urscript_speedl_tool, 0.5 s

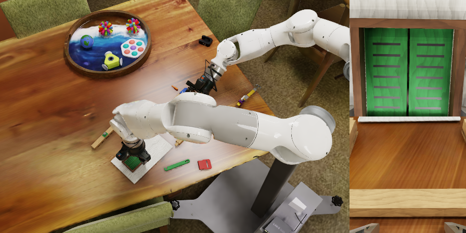R 55 1184 746, -58 53 -62, -73 0 68, 43. L -151 1184 522, 0 100 0, -74 0 68, 64. Camera 1204, 0 86 51, 100 0 0

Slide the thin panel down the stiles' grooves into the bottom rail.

speedl(in_tool([0.000, -0.001, 0.010, 0.00, 0.00, 0.00]), a=5) # right
rq_move(118) # right
speedl(in_tool([0.002, -0.001, 0.001, 0.00, 0.01, 0.00]), a=5) # left
rq_move(182) # left
